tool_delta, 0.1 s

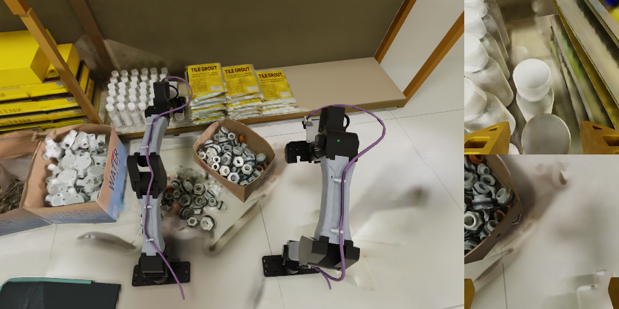R 237 658 445, -4 87 49, 100 1 7, 93. L -249 772 805, 5 54 84, 100 0 -6, 47. Camera 968, 0 83 56, 100 0 0

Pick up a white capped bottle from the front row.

L495502502500498500499
